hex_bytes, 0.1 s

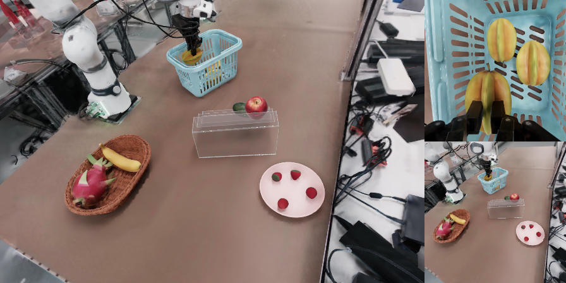R -169 557 1055, -16 97 20, 59 26 -77, 10. Camera 739, -10 75 66, 99 13 0

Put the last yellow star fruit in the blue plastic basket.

7F08398C0800800800FFC
